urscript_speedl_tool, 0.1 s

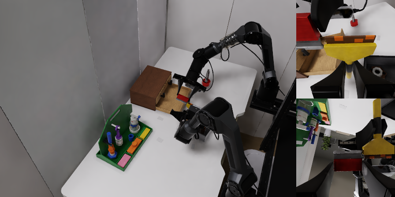R 162 856 864, -42 37 -83, 90 26 -34, 52. L 191 942 837, 23 38 90, 90 26 -34, 13. Camera 1046, 0 71 70, 100 0 0

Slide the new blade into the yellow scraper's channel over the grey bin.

speedl(in_tool([0.001, 0.033, 0.000, -0.02, 0.02, -0.01]), a=5) # right
rq_move(149) # right
speedl(in_tool([0.000, 0.000, 0.000, 0.00, 0.00, 0.00]), a=5) # left
rq_move(254) # left
